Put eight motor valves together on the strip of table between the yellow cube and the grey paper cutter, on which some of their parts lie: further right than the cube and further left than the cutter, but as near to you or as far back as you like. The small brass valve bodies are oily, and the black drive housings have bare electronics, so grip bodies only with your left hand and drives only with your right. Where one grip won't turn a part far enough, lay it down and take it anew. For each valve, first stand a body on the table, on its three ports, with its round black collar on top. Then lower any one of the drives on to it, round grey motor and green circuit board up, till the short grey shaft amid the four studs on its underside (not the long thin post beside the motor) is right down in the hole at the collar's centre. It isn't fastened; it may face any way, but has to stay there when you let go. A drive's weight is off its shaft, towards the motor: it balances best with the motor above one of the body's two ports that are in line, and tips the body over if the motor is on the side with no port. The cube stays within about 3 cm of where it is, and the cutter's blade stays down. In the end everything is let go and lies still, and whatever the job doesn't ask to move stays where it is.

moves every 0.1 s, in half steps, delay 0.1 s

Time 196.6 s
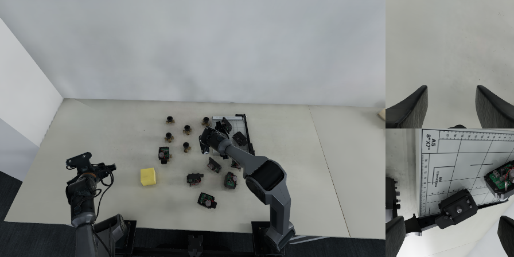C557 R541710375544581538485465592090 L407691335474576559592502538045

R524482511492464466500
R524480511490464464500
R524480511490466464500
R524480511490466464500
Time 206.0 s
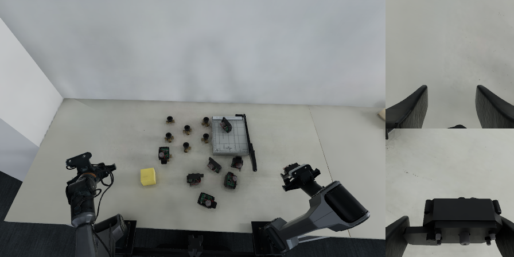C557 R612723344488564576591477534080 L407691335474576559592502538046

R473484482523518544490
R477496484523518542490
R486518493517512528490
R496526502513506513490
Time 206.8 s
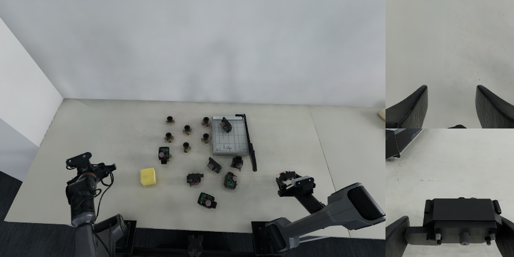C557 R608730339481551584598500522080 L407691335474576559592502538046

R502508508507502500490
R503506509507502500490
R504506508507504500490
R506506509508504498490
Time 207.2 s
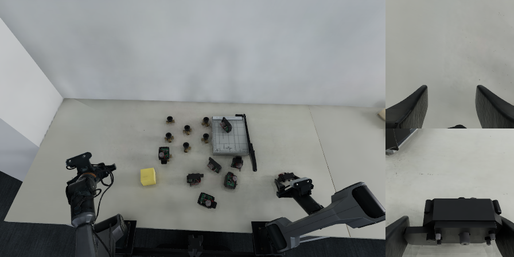C557 R608733338481551584598500522080 L407691335474576559592502538046

R506502509508502498490
R506496509507502497490
R506490509506502499490
R506490509506502499490
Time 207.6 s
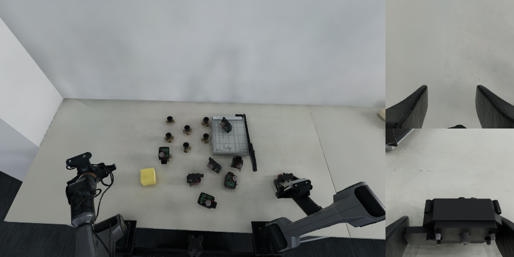C557 R608735339481551584598500522080 L407691335474576559592502538046

R506492509506502499490
R506492509506502499490
R504492508
R502494504
R501496503
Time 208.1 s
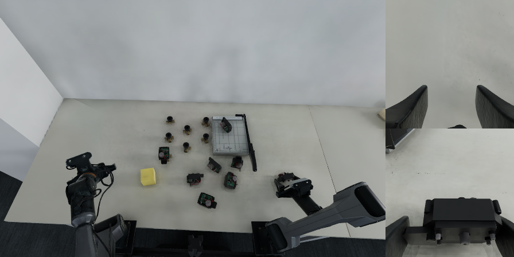C557 R609734339482549585598499521080 L407691335474576559592502538046

hold
hold
hold
R500504500
R500506500
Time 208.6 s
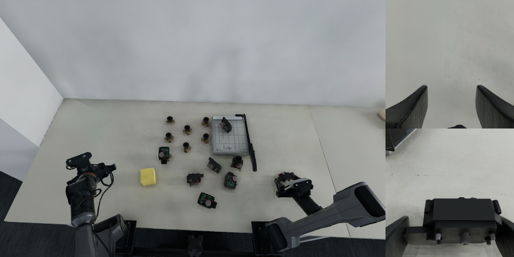C557 R609734339482549586598499521080 L407691335474576559592502538046

R500508500
R500506500
R500504500
hold
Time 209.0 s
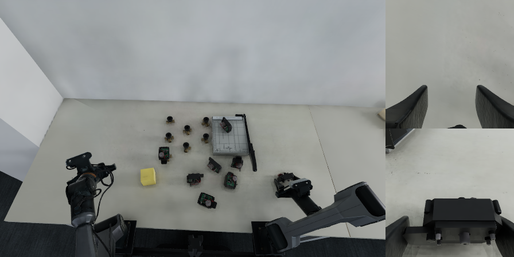C557 R609735339482549585598499521080 L407691335474576559592502538046

R500502500500500500516
R500500500500500500516
R501500498500500500510
R501504498
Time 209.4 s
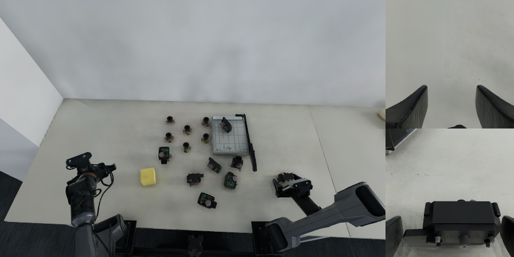C557 R609735340482548586598499521094 L407691335474576559592502538046

R501504498
R501504498
R506480480
R512454460500502500500
R515428450499510504500
R510414446496518509500
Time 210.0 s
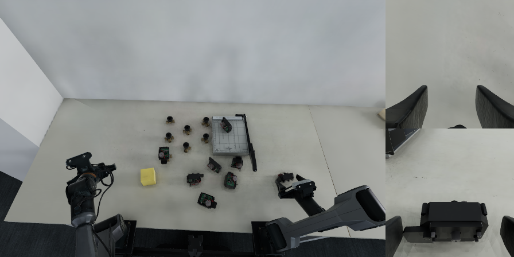C557 R610731338484547587598498520095 L407691335474576559592502538046

R529446464487522498500
R550482483480520484500
R570510492473518472500
R589520497471518464500
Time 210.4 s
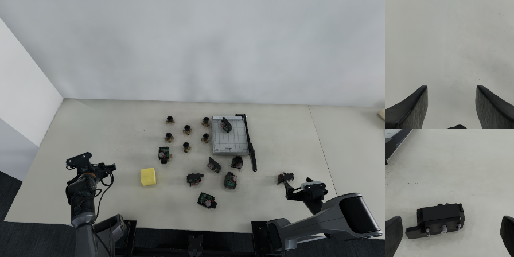C557 R616721331494552585599495510095 L407691335474576559592502538046

R567514497479514474500
R569508498480512472500
R578504499478512468500
R564502498482510473500
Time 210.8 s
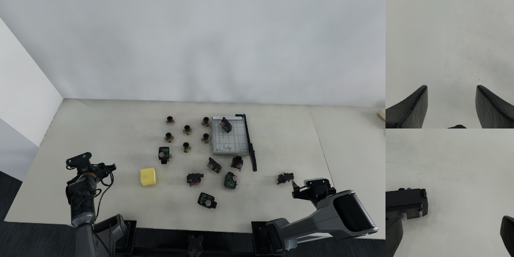C557 R627724332509562578598481505095 L407691335474576559592502538046

R570496496481512471500
R579490498478514468500
R566490499482512473500
R572482498480516472500
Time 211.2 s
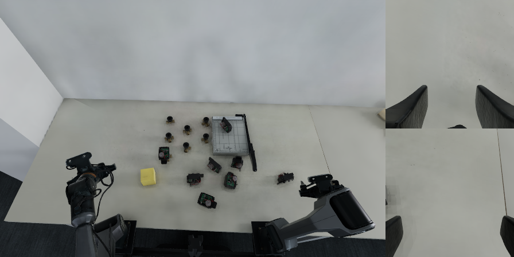C557 R638724332522568570594466503095 L407691335474576559592502538046

R578476499480518469500
R563478499483514474500
R567468497482518473500
R573458499477522470500
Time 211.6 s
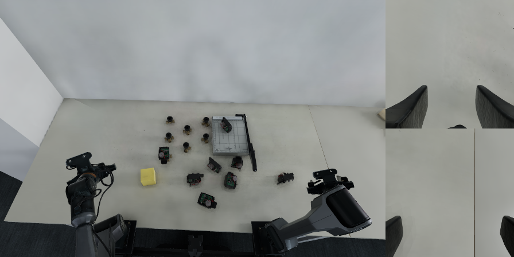C557 R648722333537570561589453500095 L407691335474576559592502538046

R578440502474526468500
R575430503472530469500
R550432505468534479500
R526438508467536488500
